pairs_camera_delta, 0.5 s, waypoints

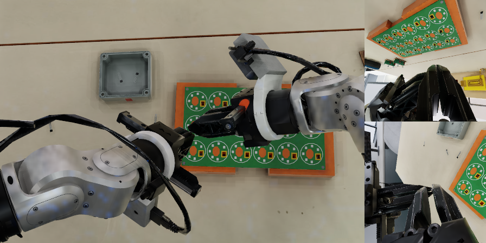R 20 5 583, -82 13 56, 49 -36 79, 9. L 6 19 586, 45 -22 87, -81 -50 29, 2. Camera 690, -8 -26 -96

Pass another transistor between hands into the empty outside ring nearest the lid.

R: position x=+0 y=+0 z=+1 rotation rx=+0.5 ry=+0.3 rz=+0.5 grip=-9 | L: position x=+1 y=+0 z=+1 rotation rx=+0.4 ry=+0.3 rz=+0.2 grip=-1
